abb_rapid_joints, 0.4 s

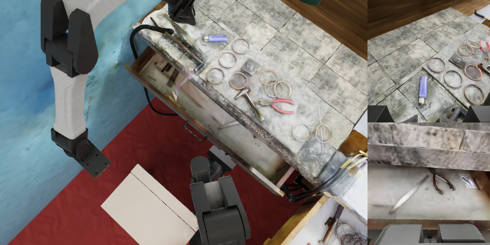R joints 54 145 46 60 49 25, 322 -53 -139, 91 -2 -40, 1 -100 8, 0. L joints 13 129 111 -39 48 39, 535 319 109, 53 -64 -56, -70 -70 13, 34. Camera 149 -7 755, 18 17 -97, 68 -74 -1
T_ROB_R: MoveAbsJ [54.3,144.8,46.5,60.3,49.1,25.5], vmax, fine, tool0;
T_ROB_R: g_MoveTo 0.0;
T_ROB_L: MoveAbsJ [12.9,128.8,111.0,-38.7,48.1,39.1], vmax, fine, tool0;
T_ROB_L: g_MoveTo 34.2;

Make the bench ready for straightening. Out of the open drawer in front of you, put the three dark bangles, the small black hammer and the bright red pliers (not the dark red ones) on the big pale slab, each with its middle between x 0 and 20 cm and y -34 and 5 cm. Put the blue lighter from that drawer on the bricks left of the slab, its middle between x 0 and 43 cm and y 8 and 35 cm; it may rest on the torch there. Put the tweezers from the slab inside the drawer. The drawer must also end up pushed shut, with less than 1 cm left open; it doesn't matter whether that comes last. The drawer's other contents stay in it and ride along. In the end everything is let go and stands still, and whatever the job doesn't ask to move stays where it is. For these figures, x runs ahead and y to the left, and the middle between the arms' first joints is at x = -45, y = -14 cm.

T_ROB_R: MoveAbsJ [46.4,146.8,56.6,60.1,42.1,20.2], vmax, fine, tool0;
